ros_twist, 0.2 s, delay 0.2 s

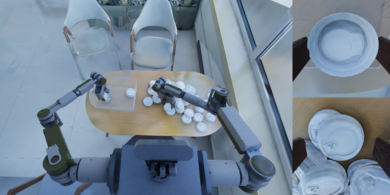R 499 -109 59, -17 -21 -96, 60 75 -27, 84. L 569 404 65, 0 0 -100, -100 7 0, 81. Camera -18 35 1268, 43 2 -90, 3 -100 -1

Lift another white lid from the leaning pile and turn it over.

right_twist: {linear: {x: 0.000, y: -0.009, z: -0.031}, angular: {x: 0.00, y: -0.04, z: 0.01}}
right_gripper: {position: 0.084}
left_twist: {linear: {x: -0.001, y: -0.001, z: -0.019}, angular: {x: 0.00, y: 0.00, z: 0.00}}
left_gripper: {position: 0.041}
